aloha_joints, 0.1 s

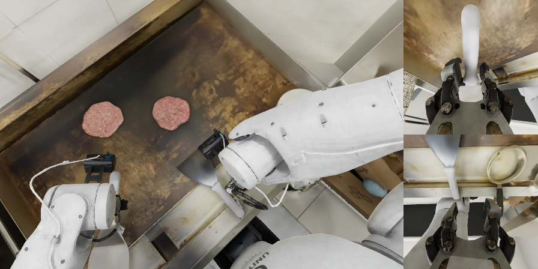R joints 72 -78 -58 -128 101 35 34, 232 -124 128, -14 0 -99, 0 -100 0, 59. L joints -9 -51 5 -100 7 21 -88, 422 184 94, 9 13 -99, -63 -76 -16, 38. Camera 277 -14 752, 19 -17 -97, -67 -74 0
[-0.158, -0.882, 0.089, -1.750, 0.120, 0.361, -1.528, 0.31, 1.263, -1.353, -1.007, -2.240, 1.757, 0.616, 0.595, 0.49]

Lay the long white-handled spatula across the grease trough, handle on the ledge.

[-0.213, -0.921, 0.139, -1.856, 0.089, 0.241, -1.496, 0.00, 1.263, -1.353, -1.007, -2.240, 1.757, 0.616, 0.595, 0.50]
